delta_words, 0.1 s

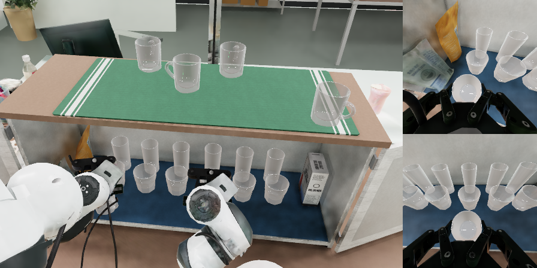R 39 801 689, 5 73 68, 100 -1 -7, 74. L -302 798 720, -14 74 65, 98 1 20, 74. Camera 903, 1 61 79, 100 -2 0

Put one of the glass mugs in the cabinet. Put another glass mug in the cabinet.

R up 2 near 3 tipaway 0 close 41 L right 1 away 1 tipaway 0 close 40
